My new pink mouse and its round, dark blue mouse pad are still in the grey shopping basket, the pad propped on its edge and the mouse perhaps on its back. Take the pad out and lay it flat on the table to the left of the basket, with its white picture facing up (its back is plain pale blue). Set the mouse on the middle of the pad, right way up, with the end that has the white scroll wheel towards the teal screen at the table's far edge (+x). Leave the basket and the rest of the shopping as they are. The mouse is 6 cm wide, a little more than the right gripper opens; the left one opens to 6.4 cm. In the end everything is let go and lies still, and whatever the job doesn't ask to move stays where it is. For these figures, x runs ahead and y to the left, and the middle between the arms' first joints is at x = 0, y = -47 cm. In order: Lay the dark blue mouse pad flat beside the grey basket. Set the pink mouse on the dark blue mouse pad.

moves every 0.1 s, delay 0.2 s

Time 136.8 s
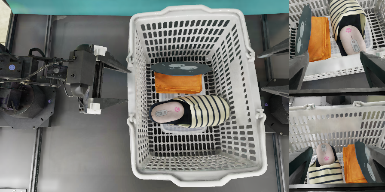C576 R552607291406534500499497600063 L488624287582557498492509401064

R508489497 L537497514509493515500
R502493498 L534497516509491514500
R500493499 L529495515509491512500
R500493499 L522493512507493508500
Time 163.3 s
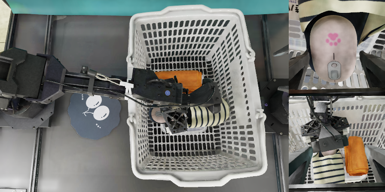C576 R556603290408539499498498600063 L514671279501600498524498403063

L497509501
L496507501
L496504500
L497503500
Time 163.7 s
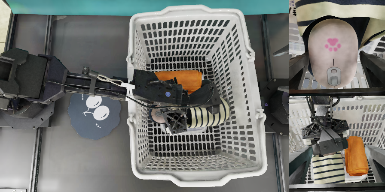C576 R556603290408539499498498600063 L514673279500600498524498403063

L497503500
L497503500
L497503500
L498502501
hold
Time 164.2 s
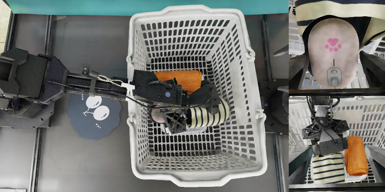C576 R556603290408539499498498600063 L514674280500600498524498403063

hold
hold
L500500500500500500460
L500499500500500500460
L500499500500500500460
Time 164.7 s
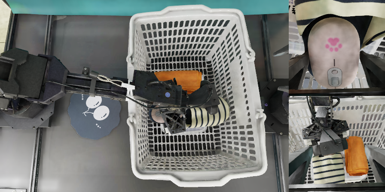C576 R556603290408539499498498600063 L514674280499600498524498403058

L500499500500500500460
L500499500500500500460
hold
hold
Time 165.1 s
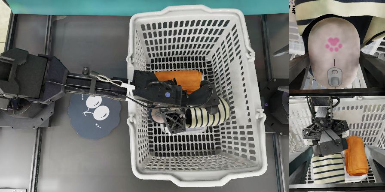C576 R556603290408539499498498600063 L513674280499600498524498403058

L501486500
L501473501
L502458500500500497490
L501448500500501494490
L500434500500500490490
L499423500500500487490
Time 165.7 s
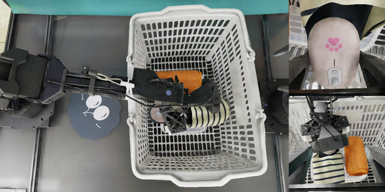C576 R556603290408539499498498600063 L513667280498600498524499403058

L497419499499500486490
L495420498499501486490
L494431498500501488490
L494443498500501489490
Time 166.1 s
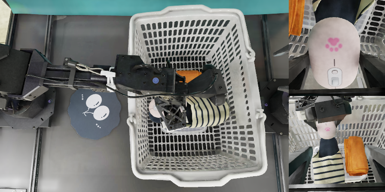C576 R556603290408539499498498600063 L512641280511599498524495403058

L496463497500501492490
L498478497500501495490
L500486497500501497490
L500488496499501497490
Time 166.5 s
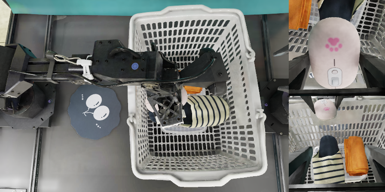C576 R556603290408539499498498600063 L511632281516599498524494403058

L500490496499501497490
L500492496
L500492496
L500494497
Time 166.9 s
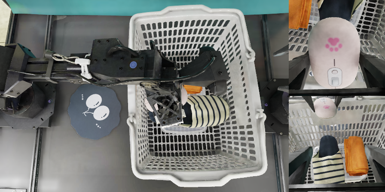C576 R556603290408539499498498600063 L511630281517598498524493403058

L500496497
L500497498
hold
hold
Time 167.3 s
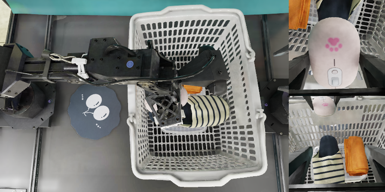C576 R556603290408539499498498600063 L510629280518598497523493403057

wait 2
L492497501501504500490
L483495502501509501490
L470494503502514502490
L462496505502517503490
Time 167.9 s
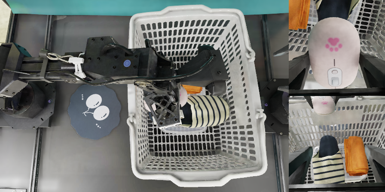C576 R556603290408539499498498600063 L508627280520598497518493402057

L471499505502513503490
L470503506501512503490
L465507506502515504490
L470507506501512504490
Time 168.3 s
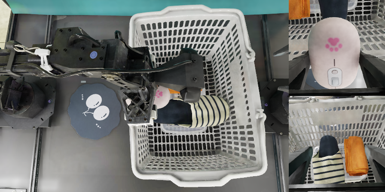C576 R556603290408539499498498600063 L497623279518598495499495400057

L468507508502512504490
L464509509502514504490
L470509508501512504490
L469510508501512504490
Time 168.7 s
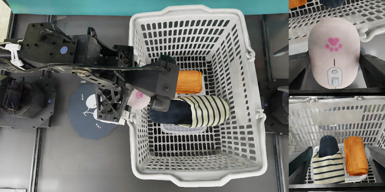C576 R556603290408539499498498600063 L485623279516599494479498402057

L465513508502515505490
L471513507502512505490
L471516507502513505490
L467520507502516506490
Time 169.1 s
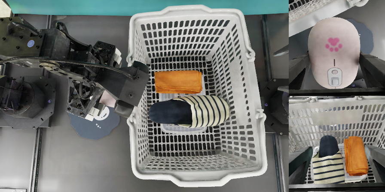C576 R556603290408539499498498600063 L474622280515599494462500407057

L466527507502519506490
L469532506502520506490
L477542506502520506490
L481547505502519506490
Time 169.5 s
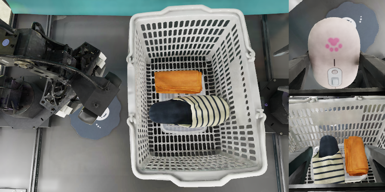C576 R556603290408539499498498600063 L461628281511599494438502422057

L486552505502518506490
L488553504502518506490
L491543503502512506490
L491542503502512507490
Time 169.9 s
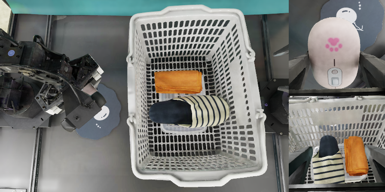C576 R556603290408539499498498600063 L455642281508599494421503439057

L491547503502515507490
L492542503501512506490
L490544502501513507490
L489549502502515507490
